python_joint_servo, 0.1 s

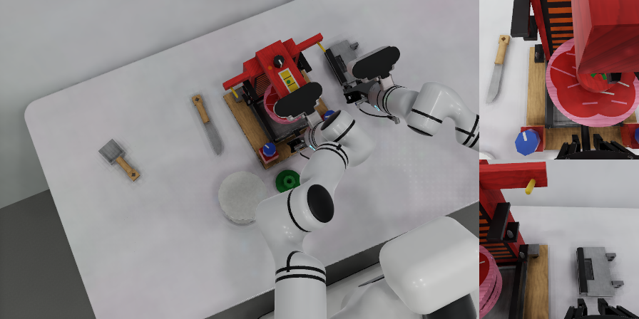R joints 30 109 -114 -81 14 66 43, 451 -185 58, 50 -1 -86, -1 -100 1, 22. L joints -100 -121 -1 -32 -102 49 106, 399 -27 46, 26 1 -96, 5 -100 0, 25. Camera 124 261 1420, 21 -10 -97, -44 -90 0
right.servo_j([0.524, 1.896, -1.994, -1.416, 0.250, 1.158, 0.745])
right.gripper.move(0.022)
left.servo_j([-1.751, -2.112, -0.018, -0.567, -1.778, 0.851, 1.858])
left.gripper.move(0.025)

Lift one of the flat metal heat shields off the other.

right.servo_j([0.531, 1.915, -1.981, -1.405, 0.238, 1.174, 0.748])
right.gripper.move(0.021)
left.servo_j([-1.792, -2.047, 0.004, -0.735, -1.742, 0.836, 1.720])
left.gripper.move(0.026)
